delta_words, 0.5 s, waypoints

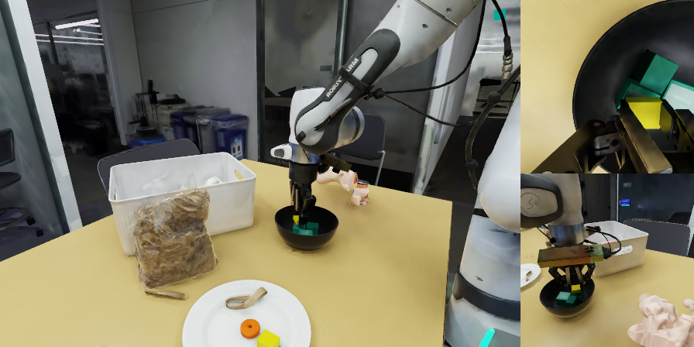R 112 392 703, -1 100 -2, 22 -2 -98, 31. Camera 451, 0 35 94, 100 0 0

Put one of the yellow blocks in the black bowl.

R right 2 down 6 away 1 tipaway 2 open 12
